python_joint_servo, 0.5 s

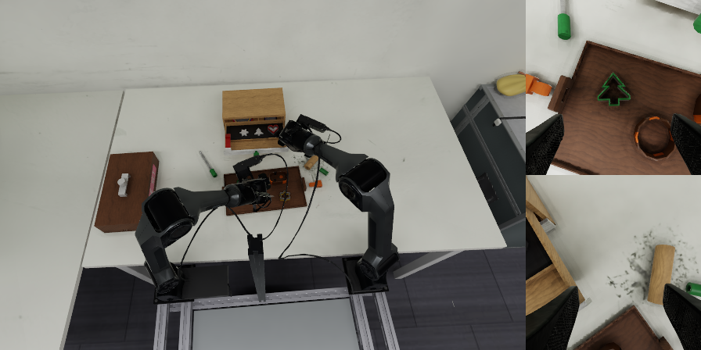R joints 33 115 -87 -30 56 80, 420 -125 99, 42 -21 -88, -51 -86 -3, 73. L joints -59 104 -61 42 52 -106, 279 71 68, 48 19 -86, 37 -93 1, 96. Camera -171 18 954, 49 -1 -87, -5 -100 -1
right.servo_j([0.569, 2.005, -1.517, -0.532, 0.973, 1.401])
right.gripper.move(0.073)
left.servo_j([-1.034, 1.814, -1.062, 0.725, 0.909, -1.854])
left.gripper.move(0.096)

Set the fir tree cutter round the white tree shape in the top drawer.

right.servo_j([0.551, 1.848, -1.300, -0.496, 1.093, 1.706])
right.gripper.move(0.079)
left.servo_j([-1.031, 1.830, -1.076, 0.729, 0.929, -1.872])
left.gripper.move(0.097)
